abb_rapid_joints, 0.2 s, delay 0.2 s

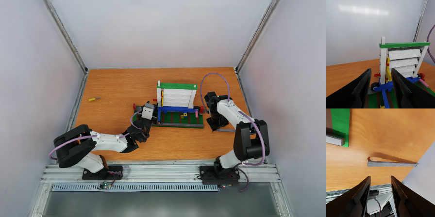R joints 9 86 57 -67 20 -7, 227 -324 85, -6 -35 -94, 31 -90 31, 42. L joints -60 84 27 61 -45 4, 287 44 227, 96 -27 4, -27 -96 -2, 43. Camera -173 -9 944, 52 0 -85, 0 -100 0
T_ROB_R: MoveAbsJ [9.3,86.1,56.7,-66.8,19.6,-6.8], vmax, fine, tool0;
T_ROB_R: g_MoveTo 41.6;
T_ROB_L: MoveAbsJ [-60.2,84.0,26.9,61.3,-44.8,4.2], vmax, fine, tool0;
T_ROB_L: g_MoveTo 43.0;

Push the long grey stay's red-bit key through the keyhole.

T_ROB_R: MoveAbsJ [13.2,88.2,58.1,-68.0,23.2,-26.9], vmax, fine, tool0;
T_ROB_R: g_MoveTo 40.5;
T_ROB_L: g_MoveTo 43.4;
